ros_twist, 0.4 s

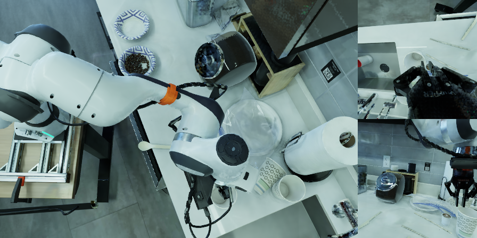R 650 -252 149, 3 -11 -99, -34 93 -12, 21. Camera 533 -333 1071, -1 30 -95, 100 2 0

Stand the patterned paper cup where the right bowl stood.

twist: {linear: {x: -0.001, y: 0.000, z: 0.002}, angular: {x: 0.00, y: 0.00, z: 0.00}}
gripper: {position: 0.022}
